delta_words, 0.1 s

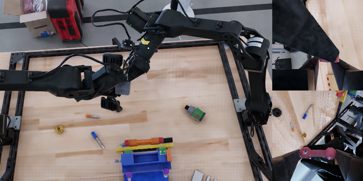R -38 704 385, -57 52 -63, 4 -75 -66, 63. L -52 719 394, 47 69 56, -9 66 -74, 19. Camera 904, -1 90 44, 100 1 0

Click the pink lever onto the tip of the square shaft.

R tipaway 0 open 11 L right 1 up 1 near 1 tipaway 0 close 19
